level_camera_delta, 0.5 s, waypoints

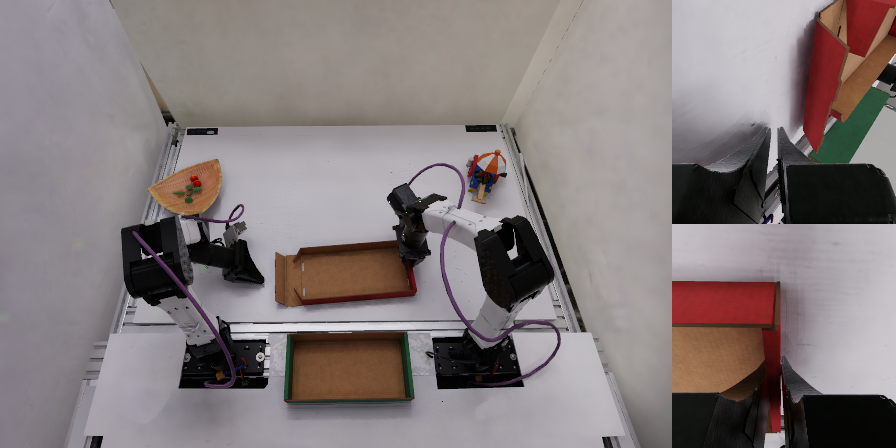R 185 933 426, -1 100 10, 100 1 8, 8. L -221 935 387, 76 65 7, 64 -76 6, 9. Camera 937, -1 86 51, 100 1 0

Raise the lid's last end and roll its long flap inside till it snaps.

R500500500500500500492 L556498507502500493496
